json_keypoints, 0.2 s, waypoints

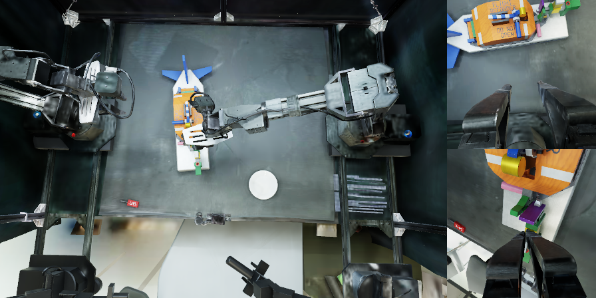R -86 72 111, -13 42 -90, 24 -87 -44, 0. L -6 266 257, 0 -48 -88, -100 1 0, 31. Camera -248 -16 963, 18 0 -98, 3 -100 0
{"right": {"points": [-70.6, 21.6, 219.2, -88.1, 80.6, 115.7, -83.2, 63.3, 107.0]}, "left": {"points": [-5.9, 324.0, 362.4, -31.4, 266.6, 257.0, 19.2, 266.3, 257.1]}}

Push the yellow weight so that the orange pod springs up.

{"right": {"points": [-69.8, 19.6, 212.1, -87.2, 77.0, 107.6, -82.1, 59.2, 99.0]}, "left": {"points": [-6.0, 324.0, 362.2, -31.4, 266.7, 256.8, 19.0, 266.4, 256.9]}}
